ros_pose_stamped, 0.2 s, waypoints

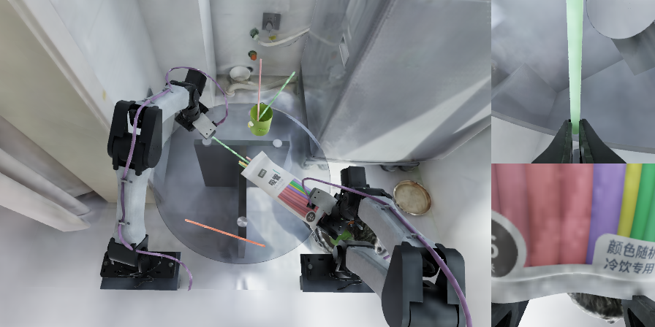R 142 -266 22, 9 11 -99, 81 -59 1, 70. L 492 178 23, 27 6 -96, -77 61 -18, 4. Camera -97 2 859, 45 -1 -89, 1 -100 2
right_pose: {position: {x: 0.1423, y: -0.2664, z: 0.0216}, orientation: {x: -0.888, y: -0.454, z: -0.067, w: 0.029}}
right_gripper: {position: 0.0705}
left_pose: {position: {x: 0.4924, y: 0.1781, z: 0.0226}, orientation: {x: -0.441, y: 0.887, z: -0.032, w: 0.135}}
left_gripper: {position: 0.0042}

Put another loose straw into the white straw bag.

right_pose: {position: {x: 0.1424, y: -0.2664, z: 0.0217}, orientation: {x: -0.891, y: -0.449, z: -0.068, w: 0.026}}
right_gripper: {position: 0.0695}
left_pose: {position: {x: 0.4916, y: 0.1748, z: 0.0287}, orientation: {x: -0.445, y: 0.884, z: -0.036, w: 0.137}}
left_gripper: {position: 0.0010}
